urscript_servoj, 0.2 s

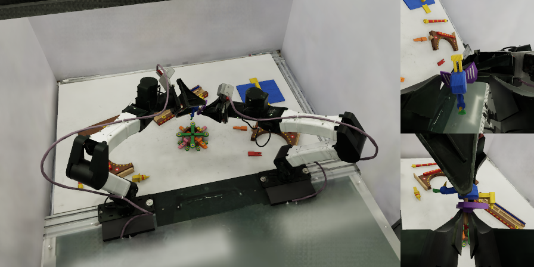R joints 48 48 29 15 -15 -14, 196 -34 256, 45 89 -6, 87 -43 22, 7. L joints -37 68 47 8 37 -52, 209 -7 281, 26 -95 -18, -44 -29 85, 82. Camera -595 162 1148, 61 -14 -78, -22 -98 0
servoj([0.8357, 0.8377, 0.5096, 0.2698, -0.2703, -0.2369]) # right
rq_move(235) # right
servoj([-0.6495, 1.1893, 0.8226, 0.1393, 0.6529, -0.9064]) # left
rq_move(10) # left

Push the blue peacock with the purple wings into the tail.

rq_move(255) # right
servoj([-0.6516, 1.1954, 0.8488, 0.0756, 0.6376, -0.9190]) # left
